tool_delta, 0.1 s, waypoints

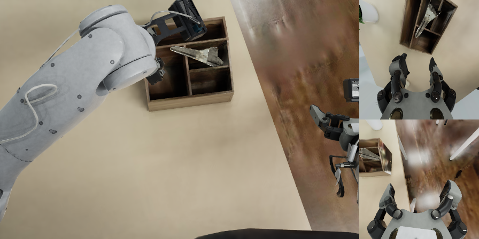R 314 819 248, -6 59 81, 100 0 7, 121. L -53 792 331, 13 93 34, 47 24 -85, 53. Camera 1017, 0 97 26, 100 0 0

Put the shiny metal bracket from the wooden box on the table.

L545500522487478535494
